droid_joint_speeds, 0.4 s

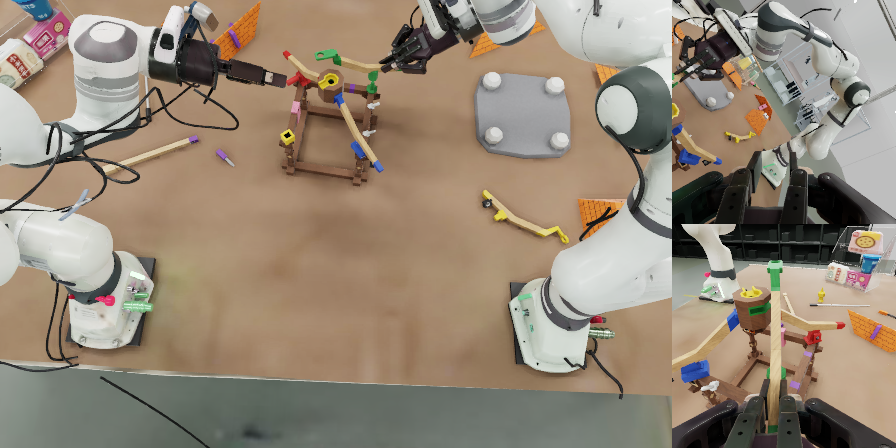R joints 8 22 16 -109 62 118 -122, 507 -98 241, -25 81 -52, 95 30 1, 12. L joints -11 -32 -17 -153 -99 110 61, 301 116 439, -6 -98 -19, -53 -13 84, 31. Camera -262 -6 1205, 35 0 -94, 5 -100 2

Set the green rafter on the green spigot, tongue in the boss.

[-0.01, 0.09, 0.00, 0.00, 0.04, 0.04, -0.08, 1.00, 0.00, 0.00, 0.00, 0.00, 0.00, 0.00, 0.00, 0.65]
